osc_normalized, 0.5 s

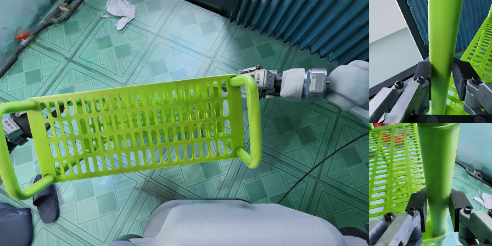R 404 6 606, 23 89 -40, 92 -8 38, 23. L 356 423 616, 66 -75 -8, -72 -61 -33, 22. Camera 159 103 1103, 26 0 -97, -1 -100 0

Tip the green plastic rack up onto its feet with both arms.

[0.358, 0.042, 0.018, 0.003, 0.131, -0.019, 1.00, 0.360, 0.053, 0.014, -0.033, 0.132, 0.005, 1.00]
